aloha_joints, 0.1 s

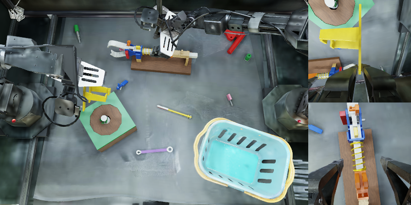R joints -29 17 9 20 31 -32, 217 17 108, 10 56 -82, 99 -16 1, 61. L joints -2 -18 30 18 80 94, 64 213 187, 31 2 -95, 16 98 7, 4. Camera -248 -5 862, 32 2 -95, 2 -100 -2
[-0.040, -0.308, 0.518, 0.318, 1.400, 1.633, 0.06, -0.499, 0.292, 0.161, 0.341, 0.544, -0.564, 0.99]

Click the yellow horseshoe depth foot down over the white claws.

[-0.004, -0.290, 0.489, 0.461, 1.377, 1.582, 0.00, -0.499, 0.292, 0.160, 0.341, 0.544, -0.564, 1.00]
